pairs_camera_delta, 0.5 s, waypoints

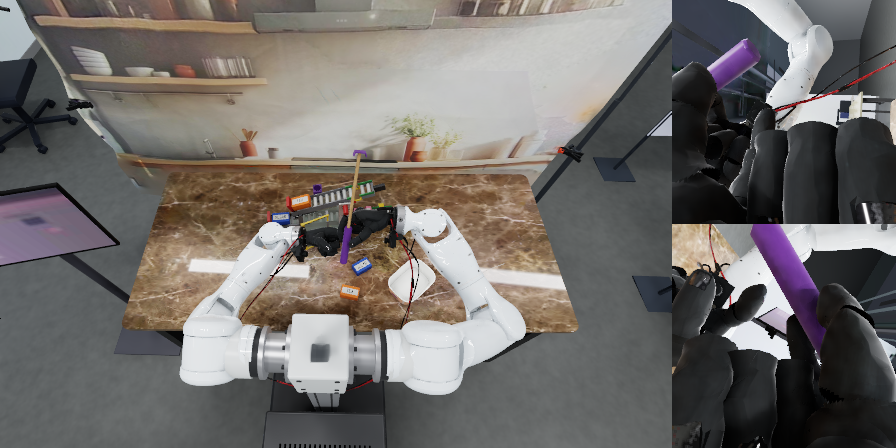R 28 46 1001, -67 52 -53, 73 38 -56, 18, tips 13 -129 205, 18 -157 188, -24 -127 100, -12 -128 91, 9 -120 81. L 7 77 1066, 39 31 -87, 92 -7 39, 44, tips -34 116 205, -20 168 200, -28 125 101, -16 123 93, 2 118 87. Camera 1264, 0 -53 -85

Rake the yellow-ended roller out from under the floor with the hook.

R: position x=+0 y=+0 z=-1 rotation rx=-0.2 ry=-0.2 rz=+0.1 grip=-18 thumb thumb_x=+0 thumb_y=+0 thumb_z=+0 index index_x=+0 index_y=+0 index_z=+0 | L: position x=+13 y=+15 z=-34 grip=-1 thumb thumb_x=+0 thumb_y=-1 thumb_z=+0 index index_x=+0 index_y=+0 index_z=+0 little little_x=+0 little_y=+0 little_z=+0
